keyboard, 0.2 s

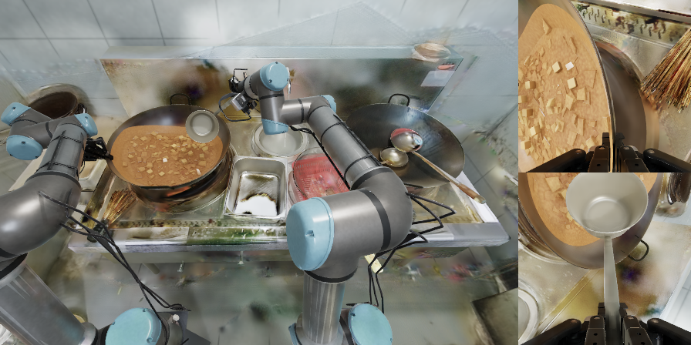R -89 526 809, -44 63 64, -62 -73 28, 16. L -616 720 667, 43 88 22, -80 48 -36, 8. Camera 965, 0 77 63, 100 0 0

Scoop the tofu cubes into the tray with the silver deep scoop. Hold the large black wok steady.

R> a22 f1 w6 q2 l2 x16 L> x8
